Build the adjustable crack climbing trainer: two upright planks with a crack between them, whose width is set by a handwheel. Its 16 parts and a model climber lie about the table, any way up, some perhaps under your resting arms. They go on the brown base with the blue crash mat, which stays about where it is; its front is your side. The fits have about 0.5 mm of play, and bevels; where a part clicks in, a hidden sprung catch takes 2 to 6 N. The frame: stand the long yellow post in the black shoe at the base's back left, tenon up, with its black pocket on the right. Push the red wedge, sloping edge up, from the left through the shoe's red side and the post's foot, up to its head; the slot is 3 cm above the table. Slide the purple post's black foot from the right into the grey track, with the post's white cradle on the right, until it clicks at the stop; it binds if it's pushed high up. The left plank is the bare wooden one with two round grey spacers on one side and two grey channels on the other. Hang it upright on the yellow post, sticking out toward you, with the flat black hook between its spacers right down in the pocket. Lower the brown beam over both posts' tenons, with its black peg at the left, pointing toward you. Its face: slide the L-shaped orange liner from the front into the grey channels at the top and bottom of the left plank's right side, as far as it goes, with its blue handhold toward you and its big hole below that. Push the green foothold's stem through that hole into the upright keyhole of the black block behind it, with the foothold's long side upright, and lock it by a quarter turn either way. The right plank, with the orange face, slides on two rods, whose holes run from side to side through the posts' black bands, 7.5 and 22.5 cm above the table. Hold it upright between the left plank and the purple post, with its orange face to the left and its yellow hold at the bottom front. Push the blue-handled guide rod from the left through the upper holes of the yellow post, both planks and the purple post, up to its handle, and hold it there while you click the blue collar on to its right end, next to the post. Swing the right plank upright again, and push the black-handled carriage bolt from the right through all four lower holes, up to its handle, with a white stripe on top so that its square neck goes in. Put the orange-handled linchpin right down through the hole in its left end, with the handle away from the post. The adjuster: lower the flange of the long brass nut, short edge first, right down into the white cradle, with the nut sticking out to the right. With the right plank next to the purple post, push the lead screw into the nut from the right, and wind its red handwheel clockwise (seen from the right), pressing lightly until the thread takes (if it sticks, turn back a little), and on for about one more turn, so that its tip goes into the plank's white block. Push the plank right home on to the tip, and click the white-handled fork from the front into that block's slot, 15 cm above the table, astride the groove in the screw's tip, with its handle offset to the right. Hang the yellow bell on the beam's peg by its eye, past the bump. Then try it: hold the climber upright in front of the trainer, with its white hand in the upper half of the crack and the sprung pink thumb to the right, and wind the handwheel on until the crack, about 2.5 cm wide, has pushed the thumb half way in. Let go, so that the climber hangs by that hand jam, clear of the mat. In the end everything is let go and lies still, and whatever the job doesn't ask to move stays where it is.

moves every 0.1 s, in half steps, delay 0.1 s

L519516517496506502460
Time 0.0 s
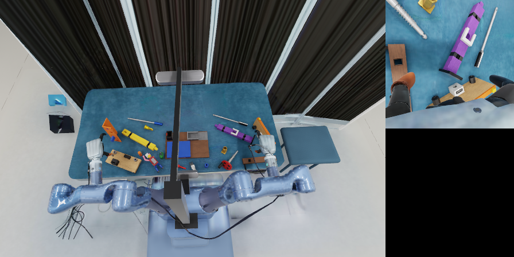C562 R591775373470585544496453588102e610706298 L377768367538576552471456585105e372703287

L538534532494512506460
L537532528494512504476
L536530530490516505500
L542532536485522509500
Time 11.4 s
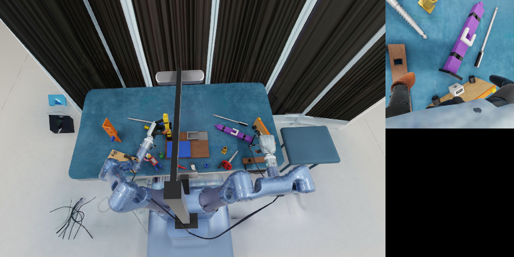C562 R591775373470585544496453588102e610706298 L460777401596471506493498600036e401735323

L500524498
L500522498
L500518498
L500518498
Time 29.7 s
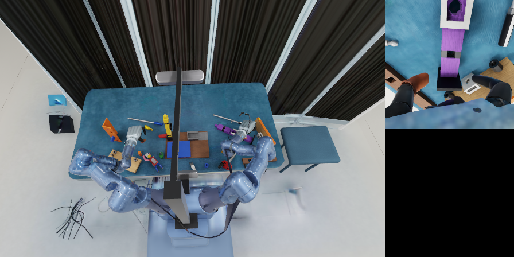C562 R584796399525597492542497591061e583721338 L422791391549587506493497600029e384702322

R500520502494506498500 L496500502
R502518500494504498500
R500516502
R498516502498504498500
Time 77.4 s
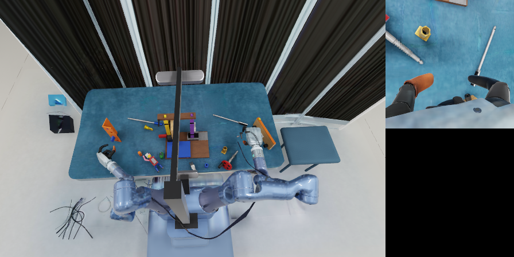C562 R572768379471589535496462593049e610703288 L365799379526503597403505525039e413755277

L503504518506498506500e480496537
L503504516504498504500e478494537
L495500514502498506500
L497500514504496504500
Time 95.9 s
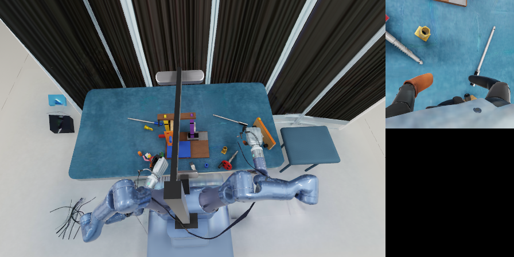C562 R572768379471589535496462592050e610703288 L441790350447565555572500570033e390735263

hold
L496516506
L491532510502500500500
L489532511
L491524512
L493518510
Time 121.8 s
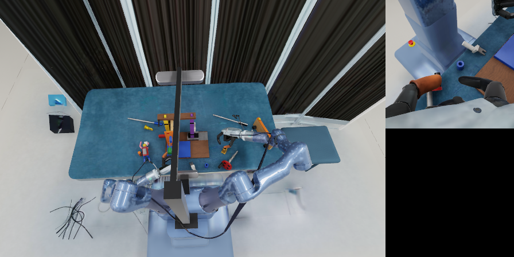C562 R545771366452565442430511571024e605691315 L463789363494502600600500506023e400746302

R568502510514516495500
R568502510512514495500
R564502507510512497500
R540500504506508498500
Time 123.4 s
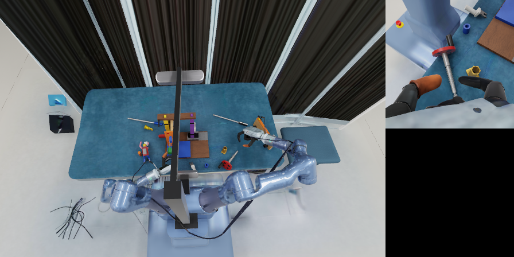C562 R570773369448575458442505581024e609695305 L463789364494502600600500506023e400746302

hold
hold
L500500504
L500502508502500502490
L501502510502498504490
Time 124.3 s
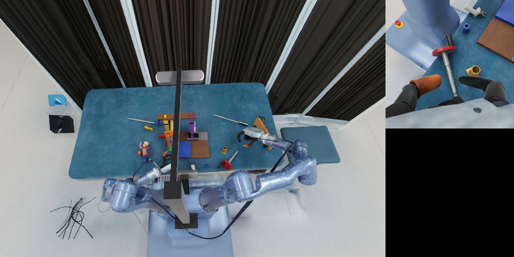C562 R570773370448575459442504581024e609695304 L464789367492501600600502508023e401746303

L500500508
L499500510
L499498510
L499498510
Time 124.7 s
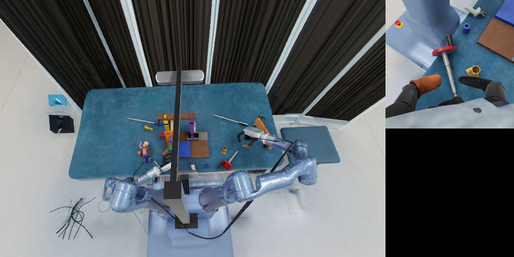C562 R570773370448575459442504581024e609695304 L464789369492501600600502508023e401747304

L499498510
L497498512
L497500514
L497500512
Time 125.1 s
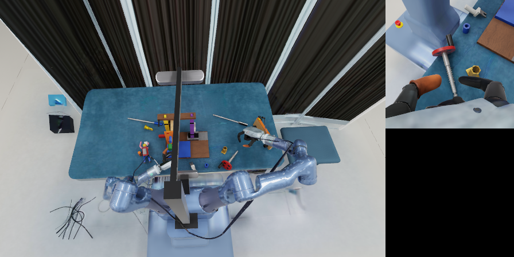C562 R570773370448575459442504581024e609695304 L463789371492501600600502508023e402747305

L499500510
L499500510
L497500512
L497498510
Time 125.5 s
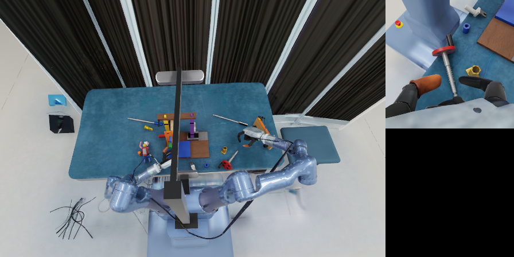C562 R570773370448575459442504581024e609695304 L463789373492501600600502508023e403747306

L497500510
L499500510
L499500510
L498500506
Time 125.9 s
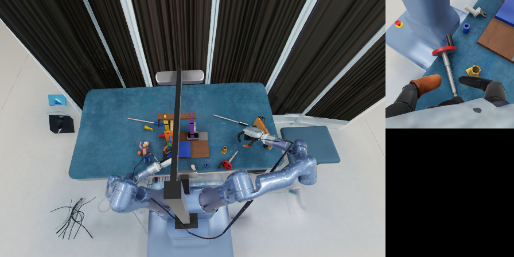C562 R570773370448575459442504581024e609695304 L463789375492501600600502508023e404747307

L496500506
L494500508
L492500508
L491500510
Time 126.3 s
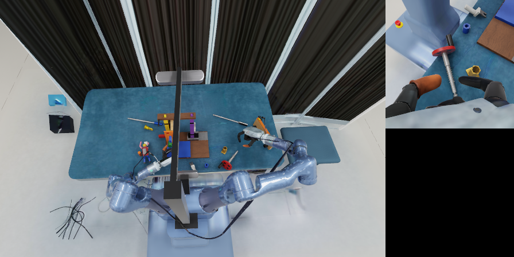C562 R570773370448575459442504581024e609695304 L463789375493501600600502507023e405747308

L492500508
L492500508
L492500508
L492500508
L492500508
L492500508
L492500508
L492500508
L496502504
L498502500498500500490
L498502500498500500514
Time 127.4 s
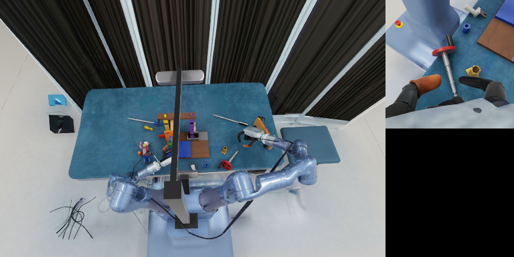C562 R570773370448575459442504581024e609695304 L463789376494501600600501506023e404747308

L496502502500500500507
L498502502499500514506
L500502502499500526500
L494502502496500532500
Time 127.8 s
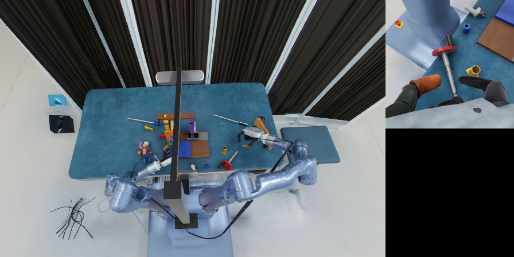C562 R570773370448575459442504581024e609695304 L464789376494500600599510506024e400743309

L494502502496498532500
L494502502496498532500
L494502502496500532500
L494502502496500532500
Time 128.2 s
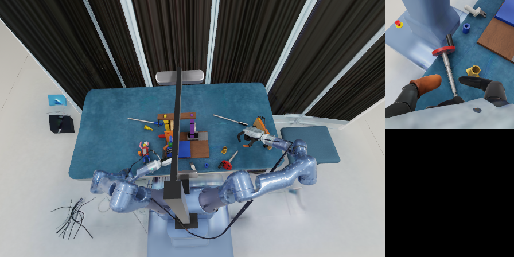C562 R570773370448575459442504581024e609695304 L464789375494500600595532506024e390733309

L496502502498498532500
L496502502498498532500
L496502502496498532500
L494502502496498532500
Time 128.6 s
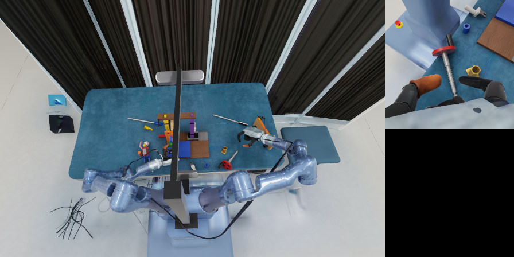C562 R570773370448575459442504581024e609695304 L464789375494499600585552506024e384727308

L494502502496498532500
L494502502496498532500
L496502502496498530500
L496502502496498530500
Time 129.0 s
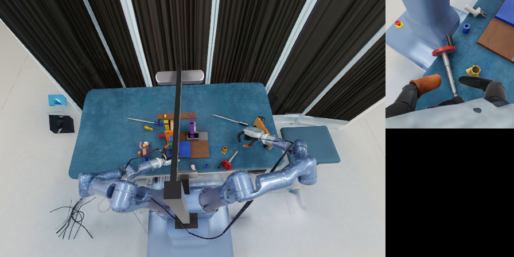C562 R570773370448575459442504581024e609695304 L464789375494499600571570505024e383727302

L496502502498498532500
L496502502498498532500
L496502502498498532500
L496502502498500532500
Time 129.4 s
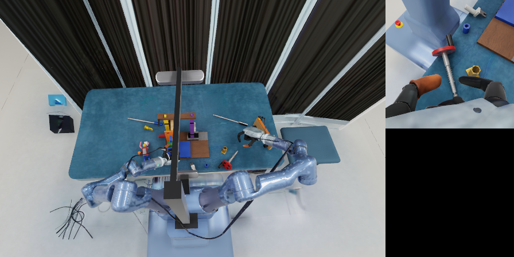C562 R570773370448575459442504581024e609695304 L464790375493500600554584504024e386735295

L496502502500500532500
L498502502500500532500
L498502502498500532500
L498502502498500534500
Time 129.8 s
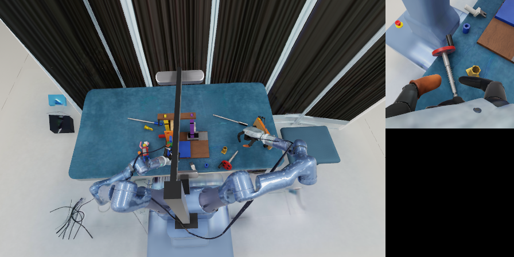C562 R570773370448575459442504581024e609695304 L464790375493499600535594503024e393741300

L498502502500500534500
L496502502500500534500
L496502502500500532500
L496502502500500532500e542488574
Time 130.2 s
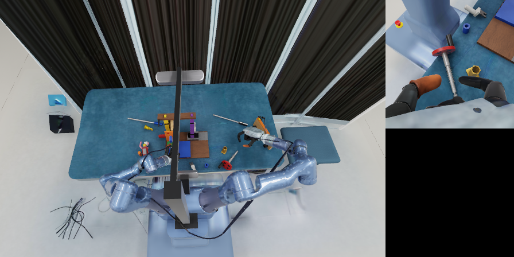C562 R570773370448575459442504581024e609695304 L464790375494499600513599502024e400742311

L498502502498500534500e546478583
L496500502499502524500
L496500502502500508500
L496500502
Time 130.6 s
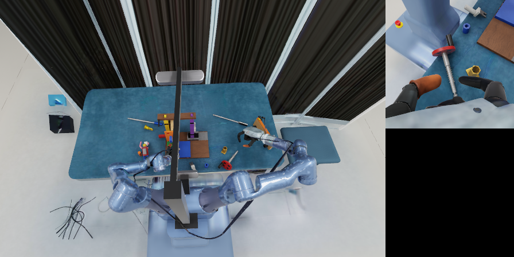C562 R570773370448575459442504581024e609695304 L464790375494499600499600501024e406741320

L496500502
L496500502
L498500502
L498500502
L496500502
L496500502500500500521
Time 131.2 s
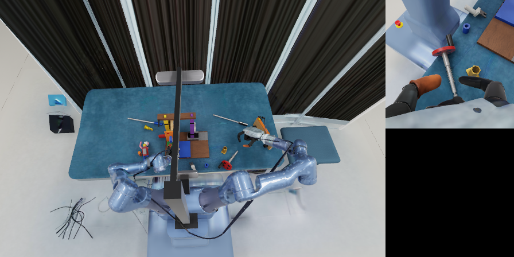C562 R570773370448575459442504581024e609695304 L464790375494498600499600502024e406741320

L498500502500500500521
L498500502500500502513
L500500500500500500505
L502500500500500500505
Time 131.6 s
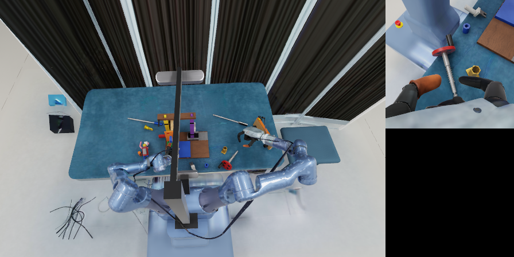C562 R570773370448575459442504581024e609695304 L463790376493498600498600502038e406741320

L502500498500500500505
hold
L501500482
L504500464
L497500450496502504500e497484516
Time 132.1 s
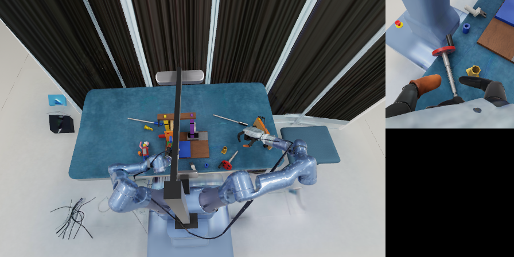C562 R570773370448575459442504581025e609695304 L463790372493498600498600502038e406740321

L487496447494504508500e496474530
L471488480493514522500
L461486510490518530500
L454482534492518532500
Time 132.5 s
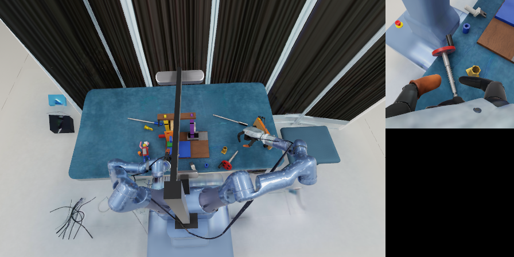C562 R570773370448575459442504581025e609695304 L459789367501504600486599497038e405735326

L454484538492518532500
L452484541494520532540
L452484543494522530540e484430533
L451484547496520530540e484430529
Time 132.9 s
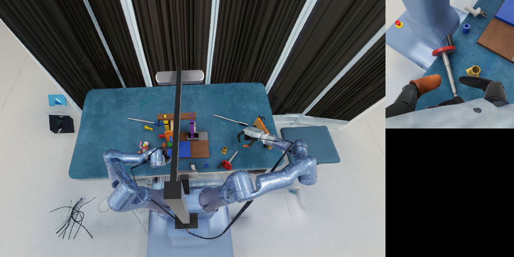C562 R570773370448575459442504581025e609695304 L451786374516511598464593495071e403724332

L453482550498522530524
L455486550498524528513
L455488552501522526505
L457490552503522526500
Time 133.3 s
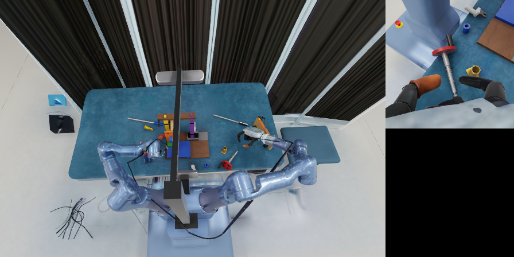C562 R570773370448575459442504581025e609695304 L442784384531517594446584502092e401713336

L459492552500524528500
L459494554502524528500e499454510
L459494554503524526500e500456508
L461496554503526526500
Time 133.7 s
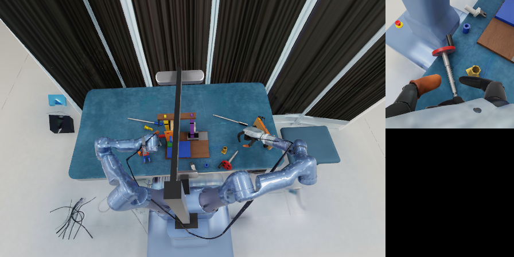C562 R570773370448575459442504581025e609695304 L435783394545525586432572514092e400706338

L461498556505524526500
L465504554505526526500
L467506552505526526500
L467508552505524526500
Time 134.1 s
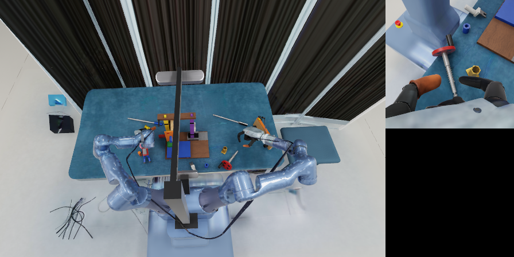C562 R570773370448575459442504581025e609695304 L428784404555532577424558530092e401702339

L467510552503524526500
L469516552503526526500e517492513
L471518551503526526500e521496513
L473522551500526528500
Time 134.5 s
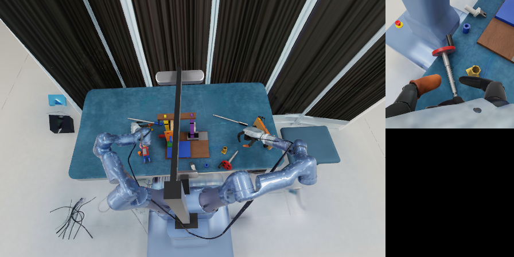C562 R570773370448575459442504581025e609695304 L422787415561543566421542545092e404702340

L473526551498524528500
L475532547496524528500
L475534547496524528500
L480538541495522524500
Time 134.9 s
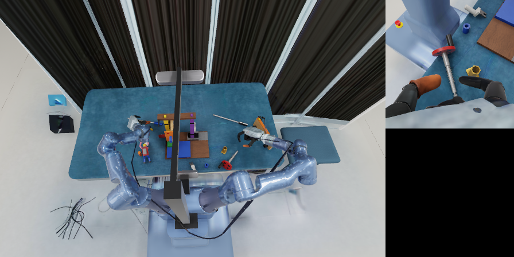C562 R570773370448575459442504581025e609695304 L416793425562557554424527559092e408705342

L484534533495518520500
L489530525495514514500
L493520518497508510500
L495518510498504504500
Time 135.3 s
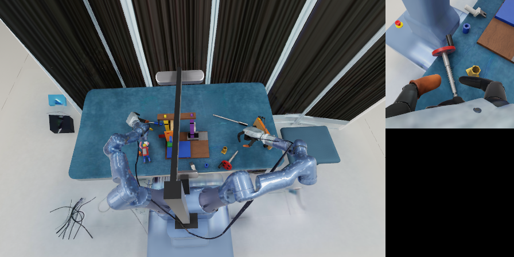C562 R570773370448575459442504581025e609695304 L413798430560566546427520565092e413711343

L498520508
L498520506498502502500
L496518504
L498516504498500502500
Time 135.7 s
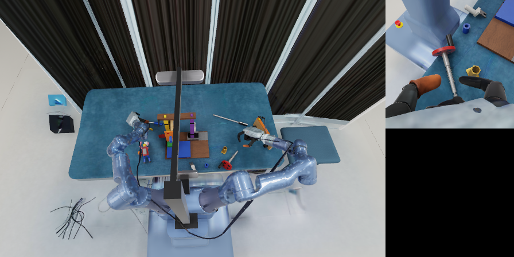C562 R570773370448575459442504581025e609695304 L413802431559567544428520566092e415714343

L498514504
L500514506498500500500
L500512504
L502504502
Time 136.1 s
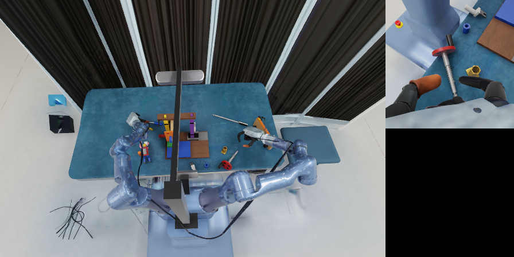C562 R570773370448575459442504581025e609695304 L412804432559568543428521566092e417717343

L502502500
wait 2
L502510498
L502520498
L502528498
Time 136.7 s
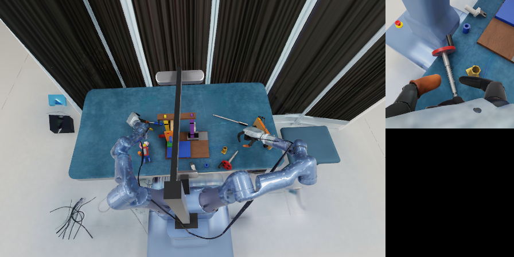C562 R570773370448575459442504581025e609695304 L412806433559568544428521566092e419719343

L500528496
L500528496
L500528496
L509518488
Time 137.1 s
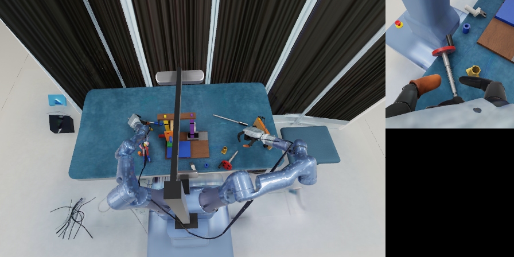C562 R570773370448575459442504581025e609695304 L412811432559568543428520566092e421723342

L519508481
L521502479
L515498481
L517498481
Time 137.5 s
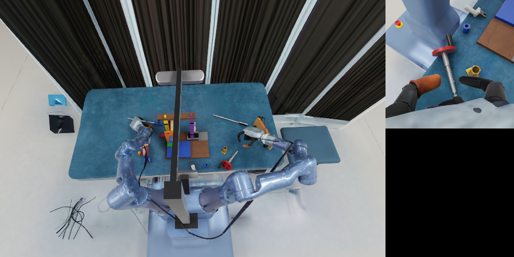C562 R570773370448575459442504581025e609695304 L417813428559568543428521566092e421723342

L519498481
L508498492
L498498502
L496482504
